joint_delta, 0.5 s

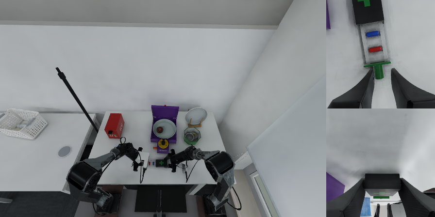R joints 28 104 -39 78 36 48, 219 -39 21, 0 64 -77, -100 -1 0, 46. L joints -27 90 -42 -31 42 92, 208 118 44, -1 -32 -95, -100 10 -3, 23. Camera -96 -5 934, 66 -1 -75, 1 -100 2

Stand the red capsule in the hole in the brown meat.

R500502497499500502496 L279470469912518324499
